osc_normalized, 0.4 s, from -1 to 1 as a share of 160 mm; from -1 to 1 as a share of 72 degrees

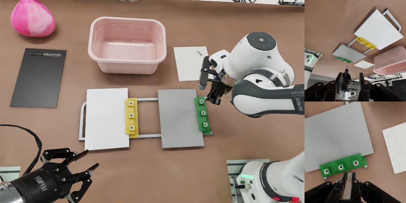R 322 -338 126, -2 0 -100, 96 -28 -2, 10. L 65 97 318, 46 -58 -67, 78 62 0, 38. Camera 10 -9 859, 37 -11 -92, -4 -99 10

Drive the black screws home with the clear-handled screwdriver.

[-0.002, 0.004, 0.002, -0.004, -0.004, -0.003, 1.00, 0.000, 0.000, 0.000, 0.000, 0.000, 0.000, 0.09]
